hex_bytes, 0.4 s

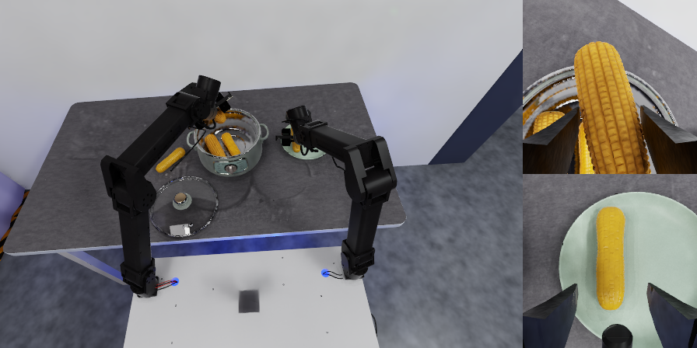R 117 771 668, 1 78 63, 100 0 -2, 56. L -178 652 689, 0 71 70, 84 -39 39, 50. Camera 860, -2 83 55, 100 3 0

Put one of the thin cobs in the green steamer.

8037FB9C07FF8028015E15E091280F764773849E28
